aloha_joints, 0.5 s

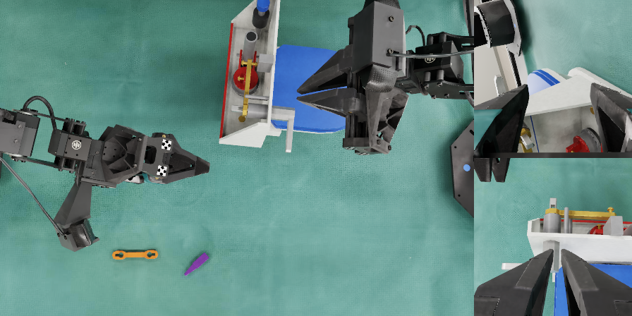R joints -8 -23 35 6 28 -9, 46 -83 254, 6 75 -66, 100 -7 1, 2. L joints -5 -14 50 13 -4 81, -31 58 166, -8 -84 -54, 12 53 -84, 49. Camera -143 22 801, 20 -4 -98, 2 -100 4
[-0.081, -0.236, 0.865, 0.234, -0.070, 1.421, 0.70, -0.148, -0.406, 0.609, 0.109, 0.494, -0.159, 0.03]

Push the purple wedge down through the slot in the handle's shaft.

[-0.236, -0.125, 0.581, 0.088, 0.500, 1.511, 0.71, -0.162, -0.429, 0.660, 0.159, 0.426, -0.198, 0.03]
